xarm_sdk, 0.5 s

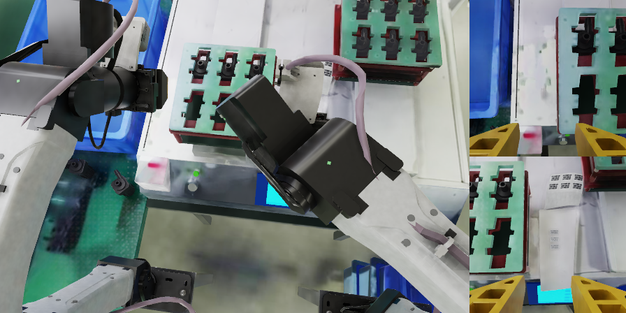R 285 -29 407, 66 -4 -75, -2 -100 4, 33. L 327 222 406, 56 -1 -83, 0 -100 1, 39. Camera 54 6 880, 32 9 -94, 13 -99 -6
right.set_servo_cartesian([284.9, -28.7, 406.6, 177.2, -41.6, 0.8])
right.set_gripper_position(296)
left.set_servo_cartesian([326.9, 222.2, 406.5, 179.1, -34.1, 0.5])
left.set_gripper_position(353)

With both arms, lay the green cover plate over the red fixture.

right.set_servo_cartesian([286.0, -29.9, 400.0, 176.6, -39.5, 1.3])
right.set_gripper_position(294)
left.set_servo_cartesian([324.2, 224.4, 398.8, 179.0, -31.2, -1.2])
left.set_gripper_position(352)
